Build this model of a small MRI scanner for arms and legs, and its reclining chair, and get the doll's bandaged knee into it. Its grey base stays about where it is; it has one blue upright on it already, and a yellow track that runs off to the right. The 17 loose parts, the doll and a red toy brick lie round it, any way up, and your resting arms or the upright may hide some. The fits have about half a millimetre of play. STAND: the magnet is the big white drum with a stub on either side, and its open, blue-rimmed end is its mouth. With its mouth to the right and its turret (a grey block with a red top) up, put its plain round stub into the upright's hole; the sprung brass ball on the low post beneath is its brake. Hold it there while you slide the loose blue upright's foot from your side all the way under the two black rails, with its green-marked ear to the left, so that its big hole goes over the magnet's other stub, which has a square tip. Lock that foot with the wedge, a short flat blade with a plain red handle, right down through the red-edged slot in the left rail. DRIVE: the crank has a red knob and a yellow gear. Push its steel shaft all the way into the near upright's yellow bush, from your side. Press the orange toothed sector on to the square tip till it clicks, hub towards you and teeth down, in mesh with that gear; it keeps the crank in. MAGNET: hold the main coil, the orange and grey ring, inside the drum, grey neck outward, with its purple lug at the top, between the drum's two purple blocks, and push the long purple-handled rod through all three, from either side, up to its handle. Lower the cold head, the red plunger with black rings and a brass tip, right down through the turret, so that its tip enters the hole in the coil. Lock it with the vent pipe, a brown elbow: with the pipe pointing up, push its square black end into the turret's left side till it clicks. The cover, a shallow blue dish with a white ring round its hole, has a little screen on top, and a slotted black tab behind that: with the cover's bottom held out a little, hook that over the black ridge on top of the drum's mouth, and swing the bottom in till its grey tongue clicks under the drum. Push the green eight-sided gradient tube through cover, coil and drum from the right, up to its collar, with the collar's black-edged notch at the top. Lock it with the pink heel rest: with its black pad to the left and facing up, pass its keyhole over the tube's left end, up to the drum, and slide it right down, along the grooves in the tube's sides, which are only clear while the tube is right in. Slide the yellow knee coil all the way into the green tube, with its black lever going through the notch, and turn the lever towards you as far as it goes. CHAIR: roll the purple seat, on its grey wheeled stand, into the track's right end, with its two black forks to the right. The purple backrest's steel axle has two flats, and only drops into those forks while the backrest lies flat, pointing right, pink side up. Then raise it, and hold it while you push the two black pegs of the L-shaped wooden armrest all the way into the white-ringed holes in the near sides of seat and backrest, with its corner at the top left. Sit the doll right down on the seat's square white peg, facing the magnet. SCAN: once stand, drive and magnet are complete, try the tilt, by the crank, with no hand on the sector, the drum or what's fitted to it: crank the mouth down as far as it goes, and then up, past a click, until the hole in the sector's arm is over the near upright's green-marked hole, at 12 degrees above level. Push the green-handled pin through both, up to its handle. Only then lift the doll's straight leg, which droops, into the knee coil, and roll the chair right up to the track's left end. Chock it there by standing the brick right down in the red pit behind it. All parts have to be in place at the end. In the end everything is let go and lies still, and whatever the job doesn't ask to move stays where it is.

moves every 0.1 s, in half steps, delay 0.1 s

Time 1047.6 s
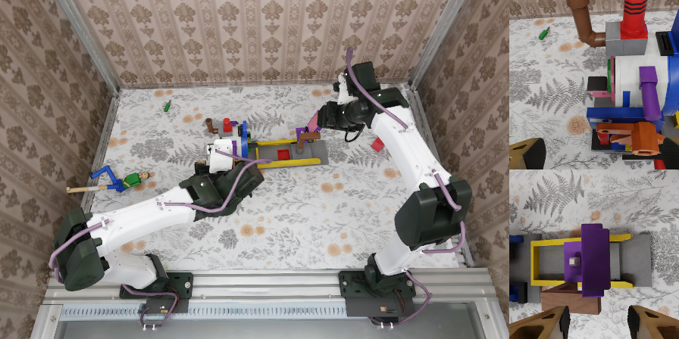C561 R545684389473584546596528504036 L470686361485550585599510512071

hold
hold
L481498502491502514500
L461498503481506526500
L443498504471510537500
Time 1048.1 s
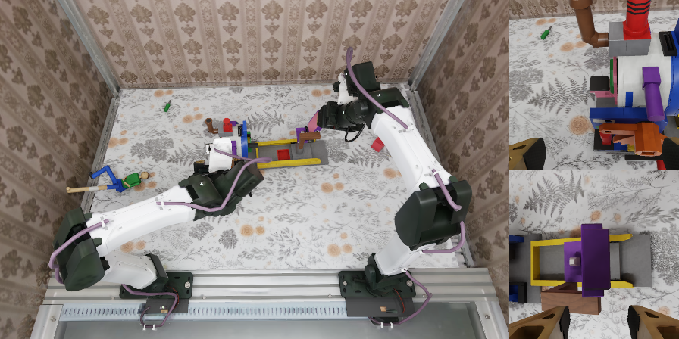C561 R545684389473584546596528504036 L467686362482551584598514513071

L437502501464516543500
L437504497459522545500
L438508495457524544500
L439510493453526542500
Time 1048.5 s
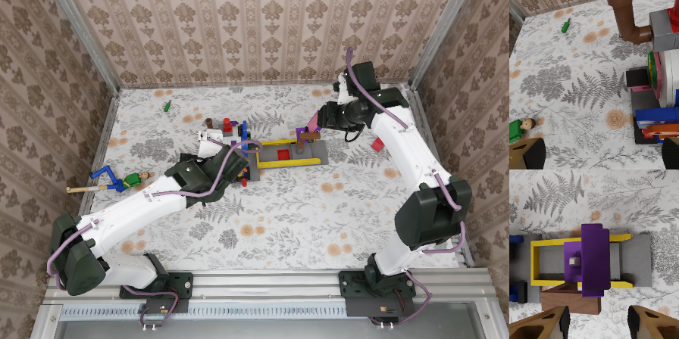C561 R545684389473584546596528504036 L456684364475560576594533506071

L439512493452528541500
L441514494451530539500
L441518494449532538500
L441522494446534534500
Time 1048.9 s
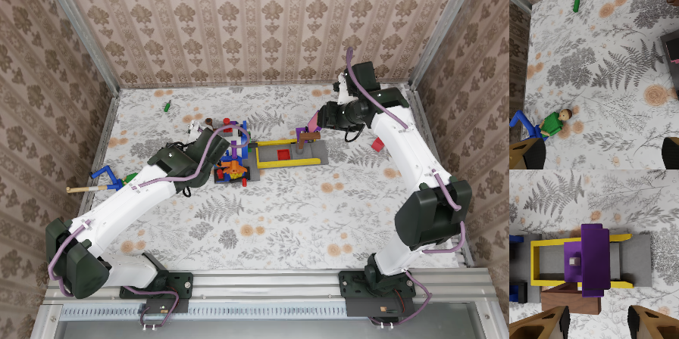C561 R545684389473584546596528504036 L446684365469569565588546493071

L442526497443536531500
L445534500442538528500
L448544502440538524500
L449556505437540521500
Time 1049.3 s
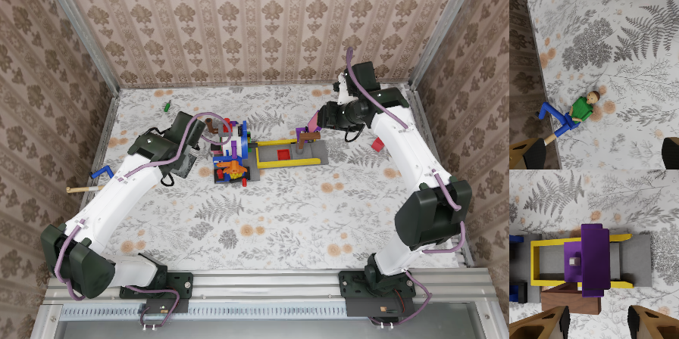C561 R545684389473584546596528504036 L434684365465578552580553473071

L449558505437542517500
L446562506438544510500
L447566508439544507500
L449572509442544501500
